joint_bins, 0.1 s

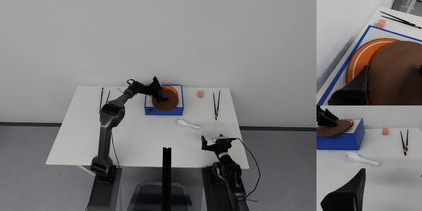R joints 3 1 2 9 26 -6, 167 -274 132, 90 13 -42, 11 -99 -7, 100. L joints -16 130 -101 -65 47 91, 482 -11 118, 24 -78 -57, -94 -33 5, 91. Camera -194 15 988, 55 1 -83, 1 -100 -1

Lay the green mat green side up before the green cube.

128 128 128 128 128 128 255 126 124 134 125 125 131 229
